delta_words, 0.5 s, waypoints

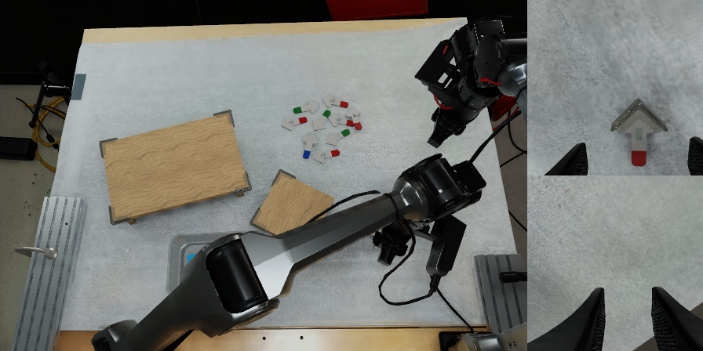R 311 714 374, 5 99 11, 61 -12 78, 29. L 209 773 194, 1 100 2, -44 3 -90, 60. Camera 837, -2 93 36, 100 2 0

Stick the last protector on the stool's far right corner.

R right 0 tipaway 0 open 1 L down 30 near 5 tipnear 1 cw 2 open 1
